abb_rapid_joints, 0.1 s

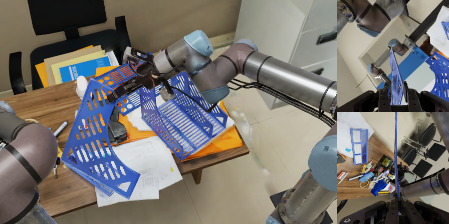R joints 116 -90 104 -144 -46 11, 381 236 437, 12 83 -54, -58 50 64, 4. L joints 119 -53 84 -23 -128 143, 338 458 252, -39 -91 12, 64 -36 -68, 31. Camera -295 308 1291, 55 -20 -81, -34 -94 0
T_ROB_R: MoveAbsJ [116.2,-90.3,103.5,-144.1,-45.8,11.4], vmax, fine, tool0;
T_ROB_R: g_MoveTo 4.0;
T_ROB_L: MoveAbsJ [118.8,-53.2,83.9,-22.7,-127.7,142.8], vmax, fine, tool0;
T_ROB_L: g_MoveTo 30.6;

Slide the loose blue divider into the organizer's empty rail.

T_ROB_R: MoveAbsJ [115.9,-82.6,92.9,-138.1,-51.5,5.7], vmax, fine, tool0;
T_ROB_R: g_MoveTo 0.0;
T_ROB_L: MoveAbsJ [113.9,-66.2,86.7,-36.4,-125.4,146.5], vmax, fine, tool0;
T_ROB_L: g_MoveTo 30.3;
